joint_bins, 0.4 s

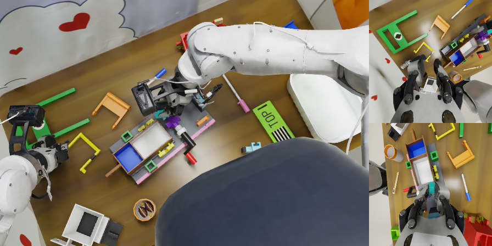R joints 3 -58 -19 -83 -7 -37 35, 407 -11 146, -13 60 -79, 99 0 -16, 12. L joints 22 -17 -15 -116 2 15 -50, 418 244 201, 37 -30 -88, -41 -90 14, 19. Camera 179 25 1030, 20 -9 -98, -42 -91 0

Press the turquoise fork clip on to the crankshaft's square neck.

118 114 134 152 76 96 91 0 128 128 128 128 128 128 128 38
